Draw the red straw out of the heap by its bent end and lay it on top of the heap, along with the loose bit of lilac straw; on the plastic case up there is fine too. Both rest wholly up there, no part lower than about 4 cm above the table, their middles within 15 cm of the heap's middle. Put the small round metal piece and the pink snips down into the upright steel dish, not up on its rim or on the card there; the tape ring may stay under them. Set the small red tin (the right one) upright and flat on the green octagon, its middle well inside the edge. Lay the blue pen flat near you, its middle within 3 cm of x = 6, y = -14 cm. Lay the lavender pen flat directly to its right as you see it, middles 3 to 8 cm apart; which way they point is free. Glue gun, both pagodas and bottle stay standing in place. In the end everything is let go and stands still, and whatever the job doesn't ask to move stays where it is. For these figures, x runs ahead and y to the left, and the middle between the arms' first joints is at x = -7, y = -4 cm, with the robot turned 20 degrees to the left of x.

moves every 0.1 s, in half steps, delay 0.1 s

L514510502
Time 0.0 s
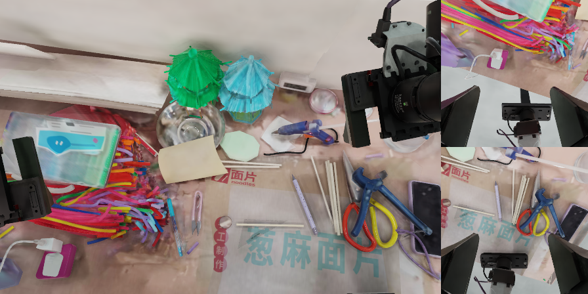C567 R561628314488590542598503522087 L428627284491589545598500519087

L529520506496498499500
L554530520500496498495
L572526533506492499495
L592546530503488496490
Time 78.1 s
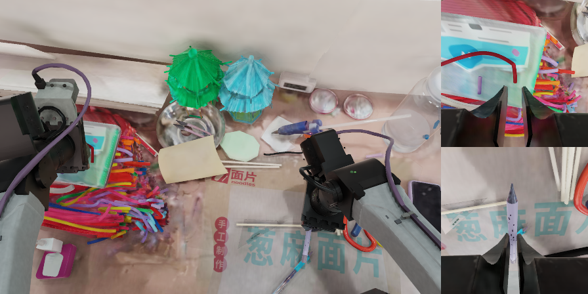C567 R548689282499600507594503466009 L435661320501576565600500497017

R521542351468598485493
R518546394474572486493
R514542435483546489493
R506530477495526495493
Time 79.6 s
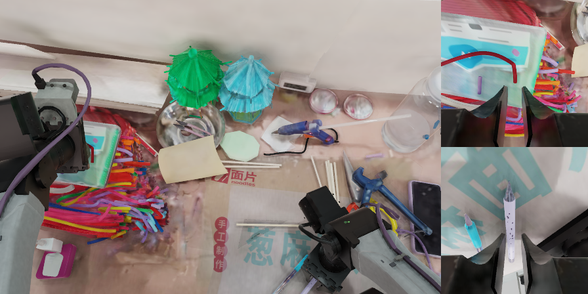C567 R551701261508599488572486431020 L435661320501576565600500497017

R492498511506504503500
R492498511506504503500
R492498511506504503500
R492498511506502503500
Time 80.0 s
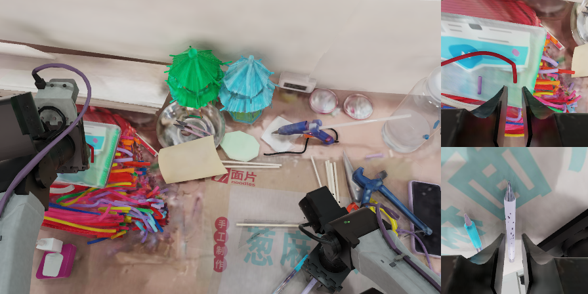C567 R551701261508599488572486431020 L435661320501576565600500497017

R492498511506502503500
R492498511506504503500
R492498511506504503500
R492498511506504503500
R492498511506504503500
R492498511506502503500
R492498511506502503500
R492498511506502503500
R494498511506504503500
R492498511506504503500
R492498511506502503500
R493474521509502505500
R492448529511504506500
R492394564525498508500
R497344585533492509500
R530358596541472498500
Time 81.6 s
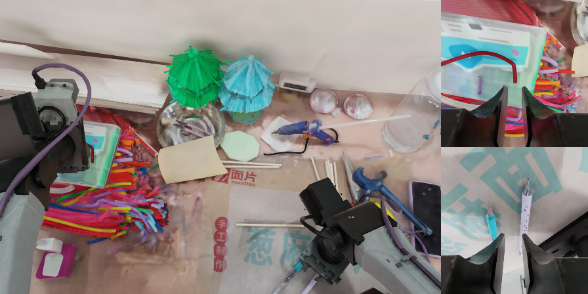C567 R548690272502600501571499430021 L435661320501576565600500497017

R563398589543450482500
R586444574539438472500
R588454584541430468500
R578442599550424465500
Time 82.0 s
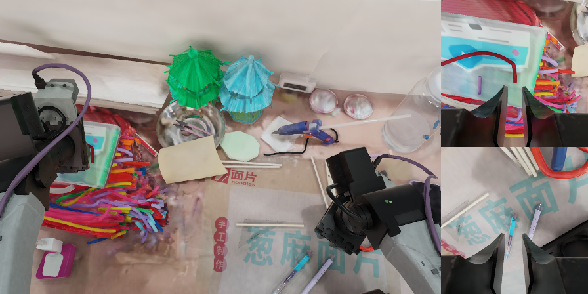C567 R558681283507598518584504446021 L435661320501576565600500497017

R567432605556420462500
R556426598558414452500
R549424590559412444500
R547432578554414435500
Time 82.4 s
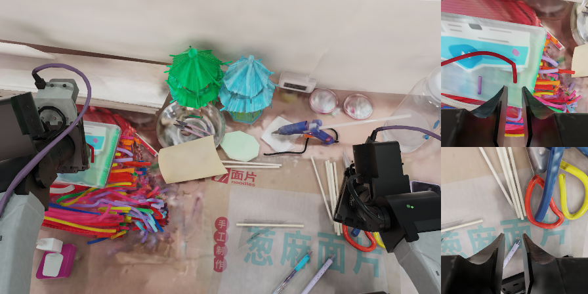C567 R565675295511589544598497483021 L435661320501576565600500497017

R548440570551416431500
R549446564545420428500
R547446564545420430500
R549450562541424431500
